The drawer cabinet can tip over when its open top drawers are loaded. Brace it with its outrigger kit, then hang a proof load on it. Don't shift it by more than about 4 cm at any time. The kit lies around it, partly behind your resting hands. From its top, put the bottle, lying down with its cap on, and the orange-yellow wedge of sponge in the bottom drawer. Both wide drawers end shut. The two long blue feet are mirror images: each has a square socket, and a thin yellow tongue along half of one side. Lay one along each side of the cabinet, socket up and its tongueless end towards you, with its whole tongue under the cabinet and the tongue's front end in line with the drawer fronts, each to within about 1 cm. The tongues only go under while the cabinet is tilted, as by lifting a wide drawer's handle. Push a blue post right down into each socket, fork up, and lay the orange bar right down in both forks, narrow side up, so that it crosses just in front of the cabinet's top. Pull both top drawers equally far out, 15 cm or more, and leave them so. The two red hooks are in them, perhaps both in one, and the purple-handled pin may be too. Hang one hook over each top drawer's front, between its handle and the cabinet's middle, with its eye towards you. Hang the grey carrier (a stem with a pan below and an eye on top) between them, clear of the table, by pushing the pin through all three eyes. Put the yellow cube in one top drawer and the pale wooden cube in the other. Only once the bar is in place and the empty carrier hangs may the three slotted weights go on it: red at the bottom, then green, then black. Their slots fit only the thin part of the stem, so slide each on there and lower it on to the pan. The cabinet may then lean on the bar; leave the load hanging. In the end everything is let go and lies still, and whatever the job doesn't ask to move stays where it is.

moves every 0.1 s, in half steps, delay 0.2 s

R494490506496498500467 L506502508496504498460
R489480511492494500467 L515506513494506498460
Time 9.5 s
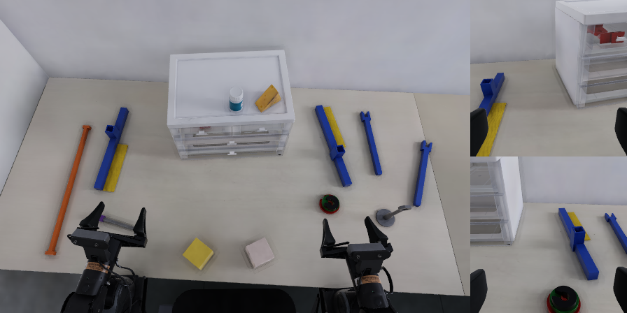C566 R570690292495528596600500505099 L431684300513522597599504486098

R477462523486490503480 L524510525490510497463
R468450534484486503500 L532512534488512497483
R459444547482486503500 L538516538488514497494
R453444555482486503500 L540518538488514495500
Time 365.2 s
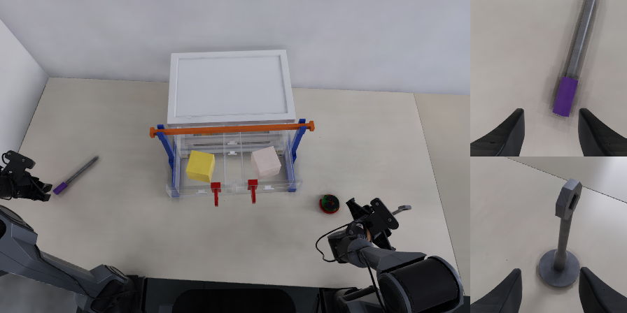C566 R604714299572555543553498415043 L356717327510592537589509455040

L502512500
L502512498
L502512498
L502512498
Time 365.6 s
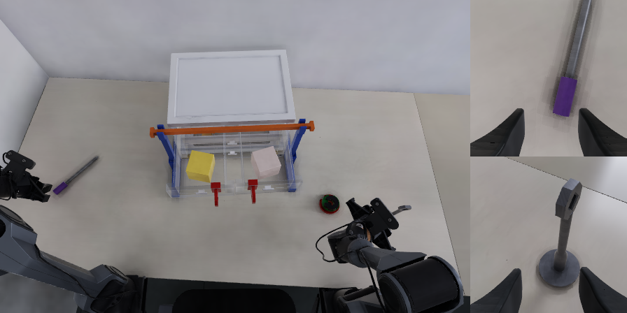C566 R604714299572555543553498415043 L356717327511592537588509453040

L502512498
L502512498
L500510498
L500506498
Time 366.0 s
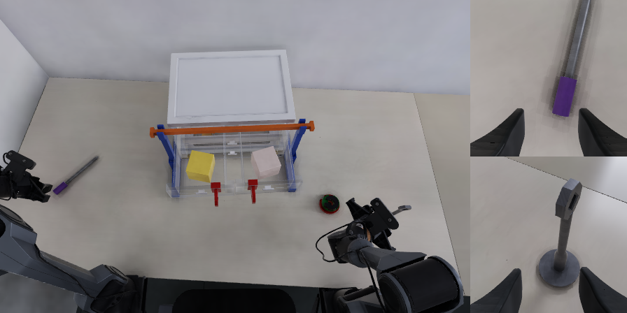C566 R604714299572555543553498415043 L356718327511593536588508453040

hold
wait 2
R508504504502506498500 L502508502498506500500
R516508505502514496500 L506516502494514500500
R529512508506522496500 L510530503490524501500
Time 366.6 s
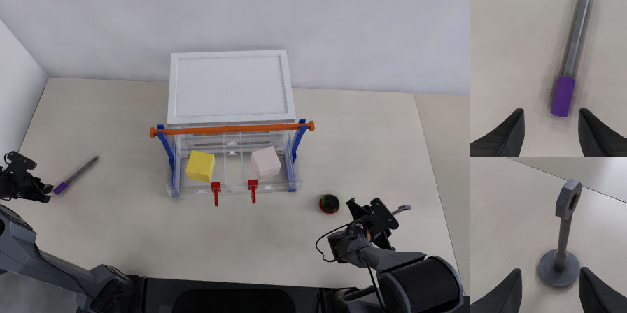C566 R604714299572555543552498415043 L356719327512593536588507452040

R537512514508528494500 L516538503486532501500
R543516517510526495500 L522546507486532501500
R545518521508520496500 L523550509488530501500
R541516522506512498500 L519548511492520500500
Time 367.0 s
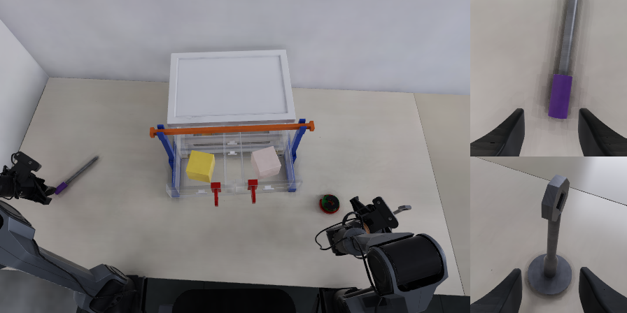C566 R610717299579552533540497408043 L358724327516594528581504441040

R537516522506506498500 L515546513496512500500
R527510518 L509536513
R519506517 L503528512
R511500513 L501516510
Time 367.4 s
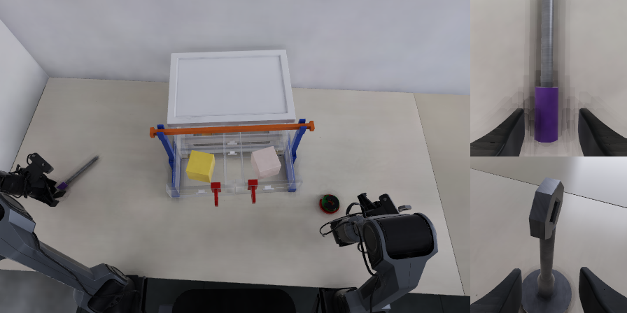C566 R616721301581551529535497406043 L361732327520595523575500434040

R507498510 L502508508
R502496508 L504504508
R502496508 L504504508
R502496508502500500460 L504504508502500502460
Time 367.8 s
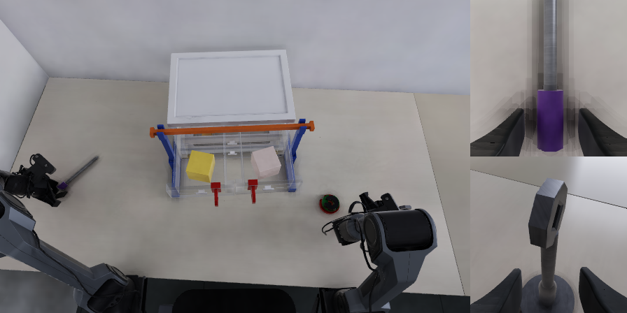C566 R617721302581551529535498406043 L360733328519595523575501434040

R502496508502500500460 L504504506502500502460
R502496508502500500472 L504504506502500502473
R502498506502500500491 L504504506502498502482
R502498506502500500492 L506504506500498500482
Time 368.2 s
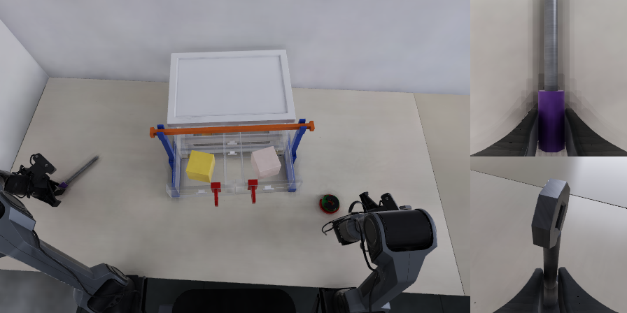C566 R617721302581551529535498406010 L360733328519595523575502433019

R502498506502500500492 L506504506500498500482
R502498506 L506502504
R502498506 L506502506
R502498506 L506504506
R500498506 L506504506
R498476506 L508478504
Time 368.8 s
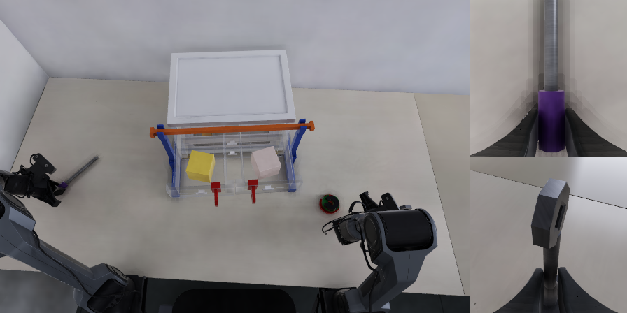C566 R617721302581550530535498406009 L360733328519595523575502433019

R496456506502498500492 L510454503
R469436518506482498492 L544432491499504510490
R445428525508470496492 L573420482497510520490
R434434528508464494492 L589430475495512524490
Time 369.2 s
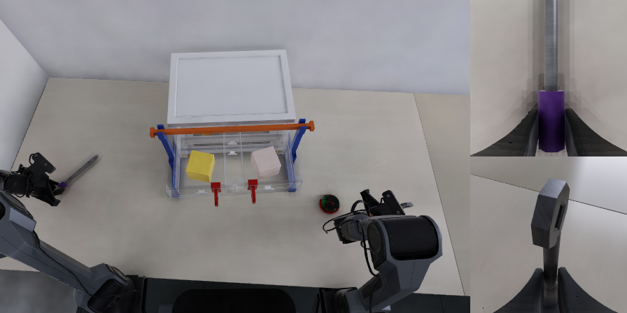C566 R616716304581549532537500407009 L361729328518596523575502434019

R435444524506466494492 L585446475497510524490
R443448518506470492492 L575454475499508524490
R462464508504480494492 L547470485503504518490
R464462508504482494492 L547470485505506518490
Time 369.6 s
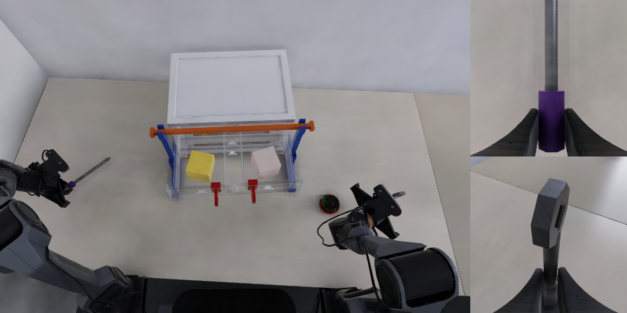C566 R605706310573545551556503417009 L376718323509598519568508427019

R459458511506478494492 L553468481505508520490
R449450513506472492492 L567462476507510524490
R462464508506480494492 L549472483505506518490
R462464506504480494492 L549474481509506517490
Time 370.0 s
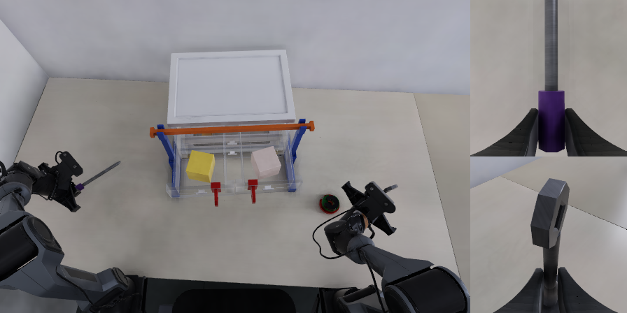C566 R599700313567541561566503425009 L386714319501598520563515424019

R456460507506478496492 L555470479511508519490
R446450509508472494492 L566466472513512521490
R462462506506480496492 L547474481511508515490
R458460505506480496492 L547476481513508513490
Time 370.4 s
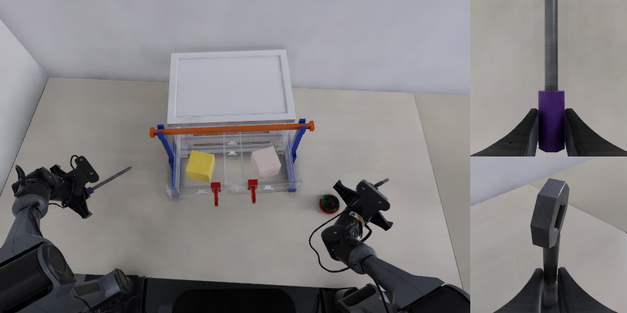C566 R591694315560538571575503435010 L395709315493597523557523421019

R450454505506476496491 L553472477517512515490
R438446508508472496492 L564470470519514517490
R434440508510468495492 L566470468521518517490
R430436504510468495491 L566472466523518515490
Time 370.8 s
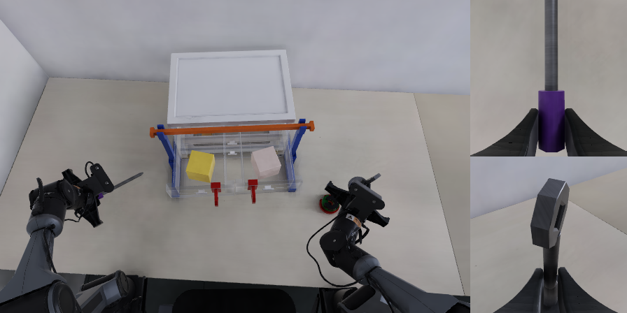C566 R584688316551534579584503445010 L405705310488595529549531419019

R436440502510470495491 L558476468521518511490
R436440496510470497492 L554480467521518509490
R433440492510468497491 L550482467520520507490
R437442490508468498492 L544484469520520505490
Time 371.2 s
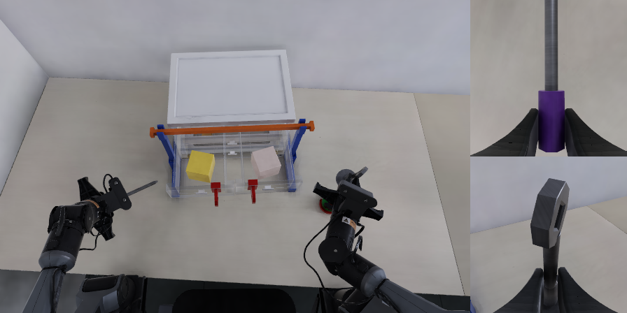C566 R573679317536529588592502461010 L415701304486590541536543417019

R437442484508468498491 L542488473520520503490
R435442478508466500492 L541488475520522501490
R439446478508468500491 L537490480520520501490
R436450474506466502491 L535490482520524499490
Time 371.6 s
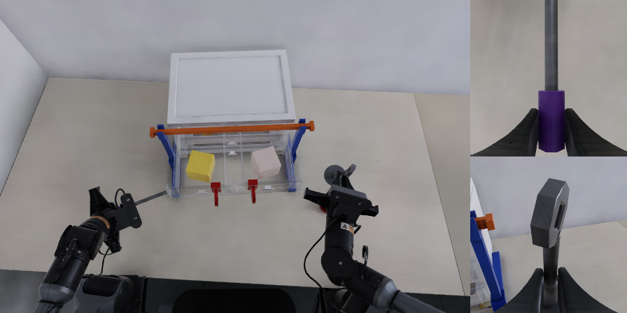C566 R562671315520525595598502479010 L422699299489585551524552418019

R430454468506464502491 L535490484522526499490
R438462470504468504491 L531492488518522497490
R436476466502468504491 L532486494522520495490
R429488460498464504491 L534478502526522492490
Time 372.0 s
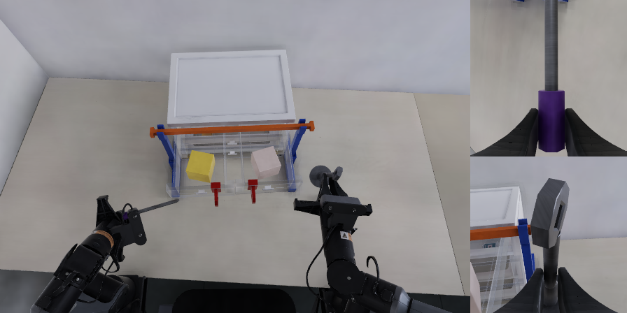C566 R551664310501521598600502498010 L428697296497580561512560421019

R438494464498468504492 L530478506525518490490
R440512464494470502491 L531476510525516490490
R442528461490472503491 L531474512525516488490
R437544458488470501491 L533470514525518488490
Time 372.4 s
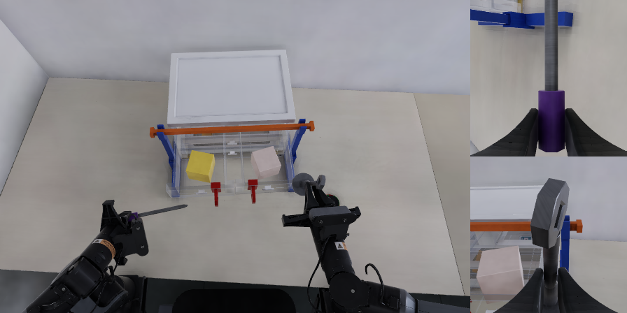C566 R541664305485522596599503515010 L433694296507572569505569428019

R440558462486474499491 L535470516527518486490
R440566466484478497491 L541468518527520486490
R436574468482480493491 L545466517527520484490
R452556475486484495491 L537472512521516487490
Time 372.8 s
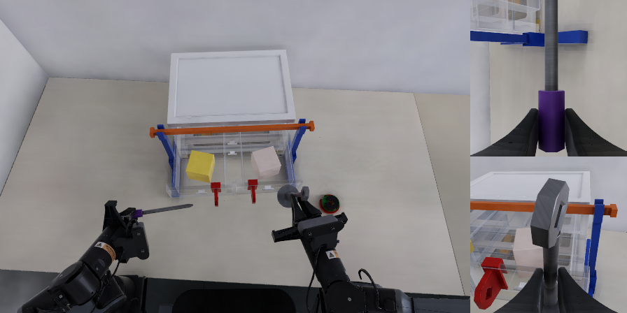C566 R533671300473528592596504527010 L437691297515563576502577436019

R451556479488486495491 L535476512519512489490
R445560483488486495491 L535478512517510489490
R435568482488484495491 L535476514517508489490
R447550485490486497491 L525484511512504493490
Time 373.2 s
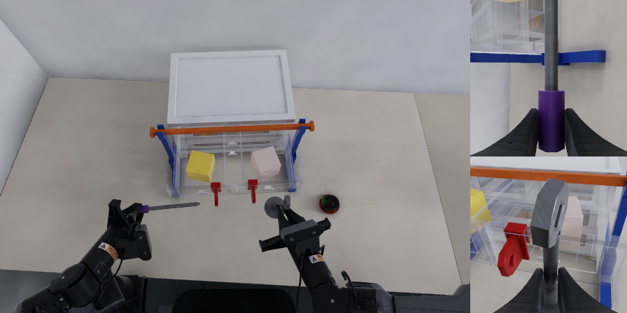C566 R526681297469536588595502532010 L441687299524554580501583444019

R445548491490486497491 L521492509508502496490
R442550498490488497491 L520498507
R432556500488488497491 L524500507
R444538499490490499491 L520498505
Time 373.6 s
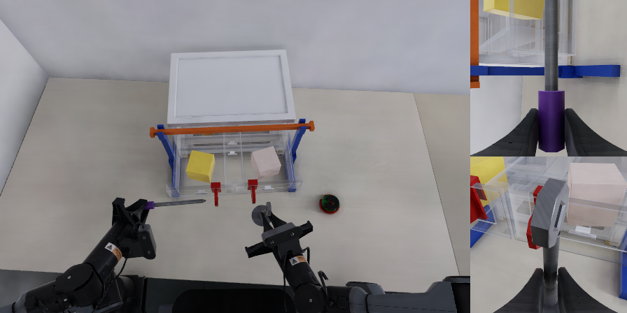C566 R518691296466543584592498538010 L445685301526550583502585448019

R453532511492492498491 L514498505
R461526522492494500491 L512496503
R464526526492496500491 L512496503
R467520522494496500491 L512494503
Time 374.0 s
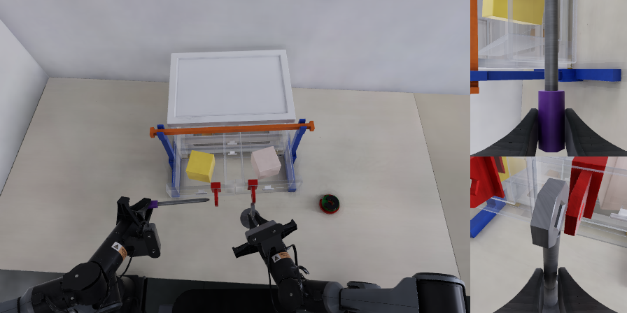C566 R510698298465548580591498541010 L446686302525550583502585448019

R475510520 L512494501
R483502519 L514494501502504494490
R489498519 L512494501502504494490
R491496519 L512494499502504494490
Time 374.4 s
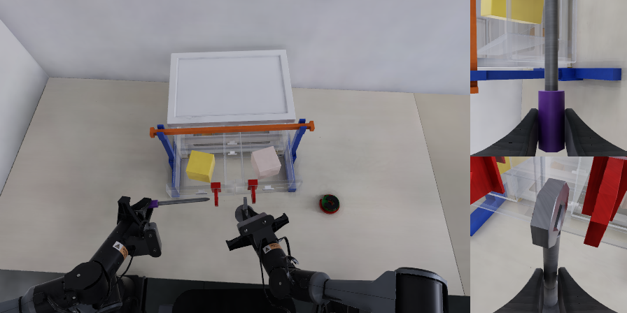C566 R507701302465550579591498542010 L446686302525551583501585448019

R491496515 L512494499
R491496515 L512494499
R491496515 L512494499
R491496511 L512494499
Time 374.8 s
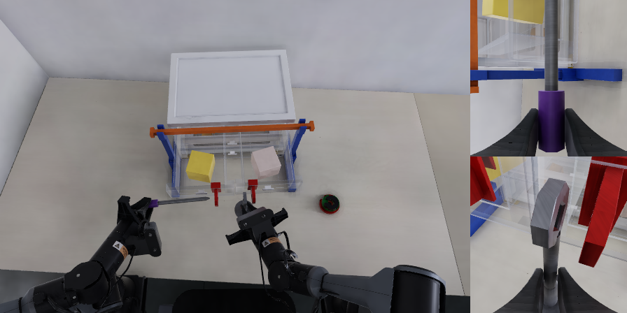C566 R507701305465550579591498542010 L446686302525550583502585448019

R490494505 L512494499
R492494500 L512494499
R492494498 L512494499
R492494498 L510496499
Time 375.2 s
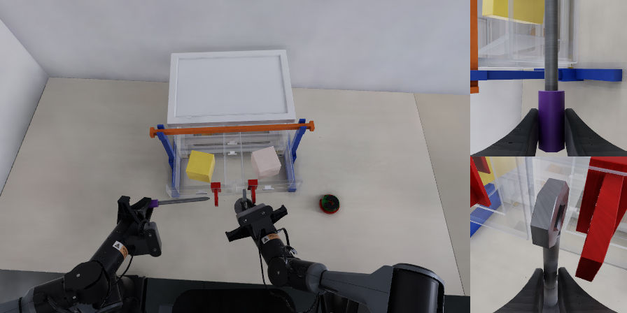C566 R507701306465550579591498542010 L447686302525550583502585448019

R492494498 L508496500
R492494498 L506496500
R492494498 L506498500
R494496498 L506498500
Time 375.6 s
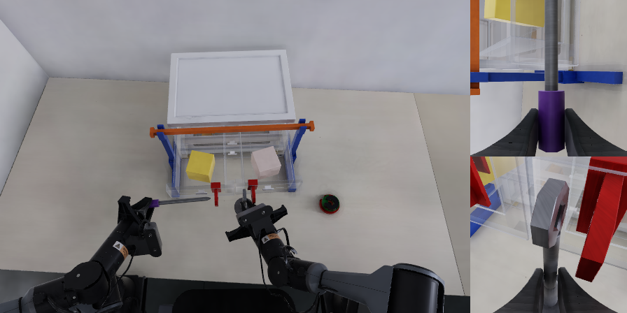C566 R507701306465550579591498542010 L447686302526550583503585448019

R496496500 L506498500
L504498500
L504498500
L504498500
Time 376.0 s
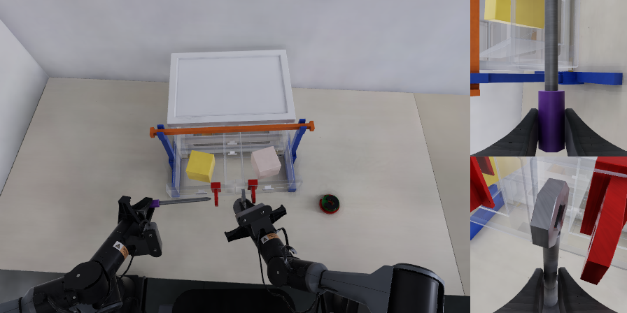C566 R506701306464551578590498543010 L447685302526550583503585448019

L504498500
L504498500
L504498500
L504498500
L504498500
L504498500
L504498500
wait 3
R500504496 L504502502
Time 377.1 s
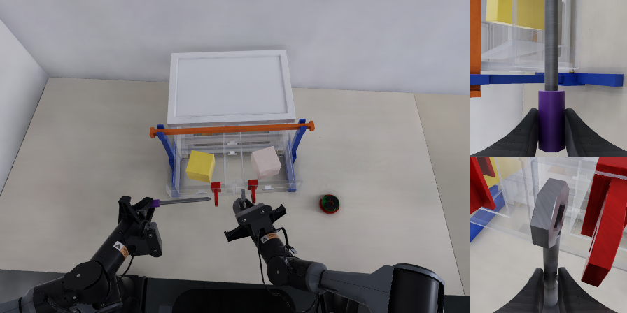C566 R506701306464550578590499543010 L448685302527549583503585448019

R500506492 L504506502500502498490
R500506492 L504506504
R502506494 L500510504
R504506496 L498510502500502502490
R504506496 L496510502
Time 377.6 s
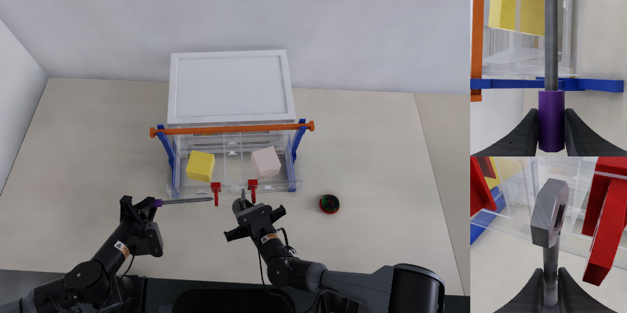C566 R506701306463550578590500543010 L449685302530548582505585448019

R504506498 L496510500
R504506498 L496510500
R504506498 L494510500
R504506498 L496508500
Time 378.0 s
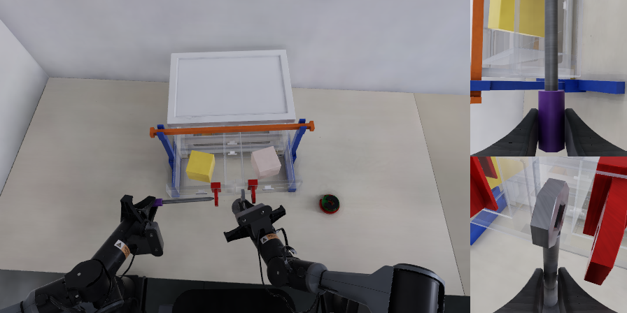C566 R506701306463550578590501543010 L449686302530548582504586449019

R504506498 L496506500
R504506498 L494506500
R504508498 L494506500
R504508498 L494506500
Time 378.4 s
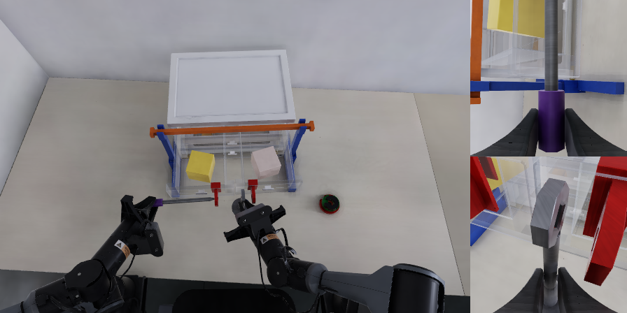C566 R506701306463550579590500543010 L449686302530548582504586449019

R502504498 L494506500
L494506500
L494506500
L496506500
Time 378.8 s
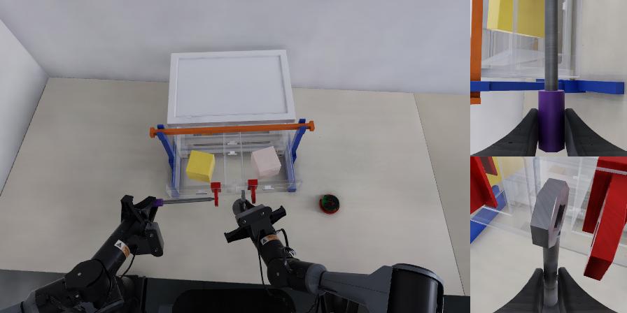C566 R506701306464550578591499542010 L449686303530548582504586449019

L496506500
L496506500
L494508500
L494506500
L494506500
L494506500
L494506500
L494506500
L496506500
L496506498
L496508498
L494508500
L490508501
L490508501
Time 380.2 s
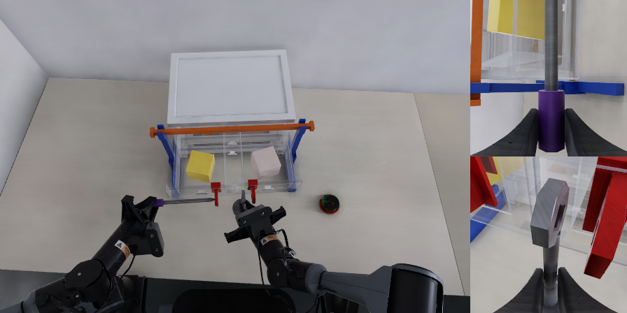C566 R506701306464550578591499542010 L450686302531548582504586449019

L492508500
R500502500 L488512501
R500504498 L484516501498494502490
L484518501
L488512501
L490508501
L492504500
